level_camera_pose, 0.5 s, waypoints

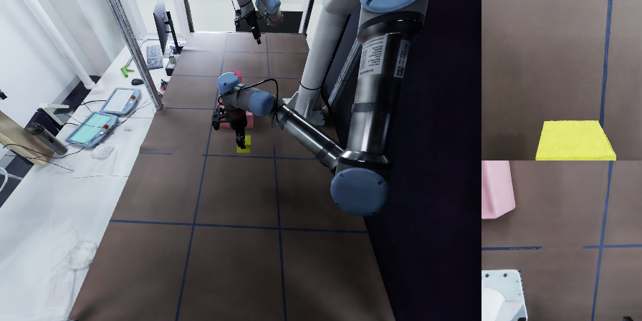R 122 593 1340, 45 90 -2, 5 -1 100, 87. L 11 688 577, 17 98 -1, 3 0 100, 54. Camera 921, 0 82 57, 100 0 0
R530648585545590498505499600087 L503672394517598499503500600054

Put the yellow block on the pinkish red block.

R531648585544590498505500600088 L500650451517598499504500600015
